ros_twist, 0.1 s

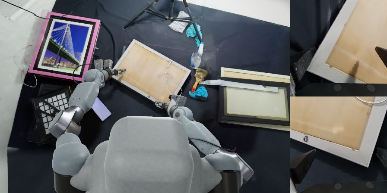R 407 -101 41, 43 27 -86, -17 -91 -37, 101. L 615 182 45, 50 -33 -80, -3 -93 37, 101. Camera 8 14 1490, 29 0 -96, 4 -100 1

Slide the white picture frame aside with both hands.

right_twist: {linear: {x: -0.137, y: 0.089, z: 0.000}, angular: {x: 0.00, y: 0.00, z: 0.00}}
right_gripper: {position: 0.101}
left_twist: {linear: {x: -0.120, y: 0.077, z: 0.002}, angular: {x: -0.03, y: -0.02, z: -0.26}}
left_gripper: {position: 0.101}
